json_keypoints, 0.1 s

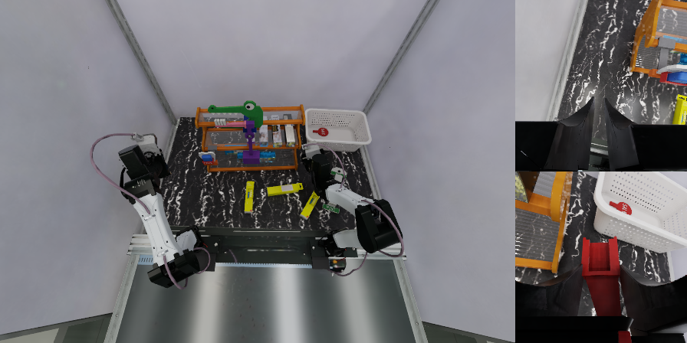R 391 -234 146, 94 -3 -34, 11 -92 38, 49. L 246 402 297, 80 19 -57, 23 -97 0, 14. Camera -152 17 975, 49 2 -87, 3 -100 -1
{"right": {"points": [278.6, -229.6, 187.1, 387.8, -201.8, 133.1, 395.1, -265.4, 159.6]}, "left": {"points": [150.0, 380.0, 365.2, 250.1, 385.5, 297.0, 242.3, 419.0, 296.8]}}

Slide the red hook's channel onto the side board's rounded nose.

{"right": {"points": [274.3, -209.6, 233.5, 390.3, -217.6, 201.0, 390.3, -238.4, 216.9]}, "left": {"points": [149.9, 380.2, 365.0, 250.0, 385.7, 297.0, 242.4, 418.7, 296.8]}}
